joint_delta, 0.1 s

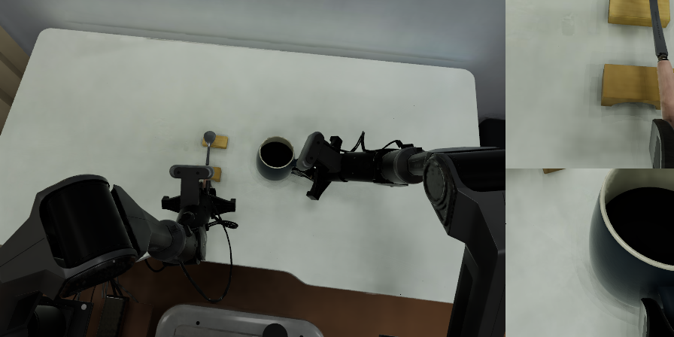R joints 9 140 -61 -80 -39 23, 371 -102 61, 20 66 -73, 95 -31 -1, 18. L joints -54 130 -42 -66 -42 9, 295 98 73, 68 3 -73, 7 -100 2, 11. Camera 81 -30 848, 33 4 -94, 12 -99 0

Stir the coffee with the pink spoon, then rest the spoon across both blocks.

R500500500500500500482 L536434521573577413489
